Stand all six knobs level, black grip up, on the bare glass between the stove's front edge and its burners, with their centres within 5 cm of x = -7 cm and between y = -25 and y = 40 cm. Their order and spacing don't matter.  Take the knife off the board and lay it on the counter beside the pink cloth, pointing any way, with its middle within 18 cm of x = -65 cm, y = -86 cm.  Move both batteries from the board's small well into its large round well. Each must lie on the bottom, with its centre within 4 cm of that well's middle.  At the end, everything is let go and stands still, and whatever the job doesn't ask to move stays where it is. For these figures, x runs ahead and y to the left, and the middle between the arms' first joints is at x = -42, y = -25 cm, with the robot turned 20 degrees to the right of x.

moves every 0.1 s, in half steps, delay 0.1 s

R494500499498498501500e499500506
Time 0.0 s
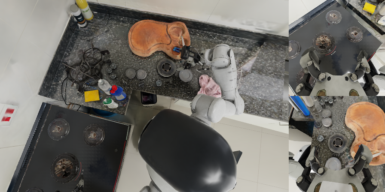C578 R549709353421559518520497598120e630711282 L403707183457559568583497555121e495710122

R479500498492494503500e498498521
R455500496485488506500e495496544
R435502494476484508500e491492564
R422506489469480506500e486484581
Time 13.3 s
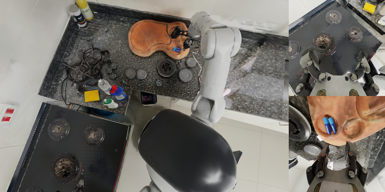C578 R570731388498600502549500587050e568617326 L403707183457559568583497555121e495710122

R440502500498474497500e474508502
R476502501500490497500e490504500
R494500505
R498498504
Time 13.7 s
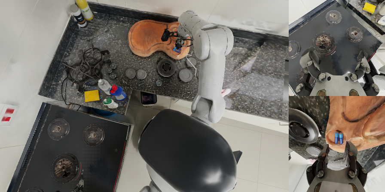C578 R559731388500600500536500593050e563619327 L403707183457559568583497555121e495710122

hold
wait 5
R500508500
R500514500
R500516500
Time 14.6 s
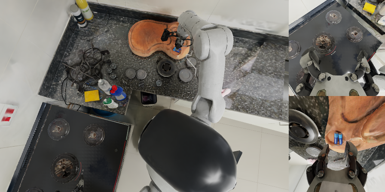C578 R559732388501600500536499593050e563619327 L403707183457559568583497555121e495710122

R500514500e524506509
R500514500e529504508
R496510498
R499508498
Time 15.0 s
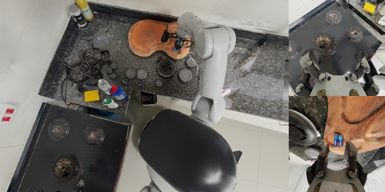C578 R559735388501600500536499593050e566620328 L403707183457559568583497555121e495710122

R500508500
R500510497
R502510499e518506507
R500510497e520506507
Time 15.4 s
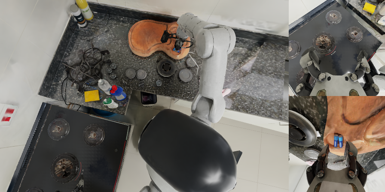C578 R559736388501600501535499593050e567621329 L403707183457559568583497555121e495710122

R498510497
R499508498
R500510497
R500510500
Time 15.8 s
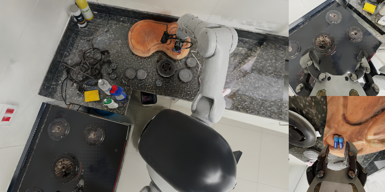C578 R559738388501600500536499593050e569622330 L403707183457559568583497555121e495710122

R500510500
R500510500
R500506500
R500504500e512504503
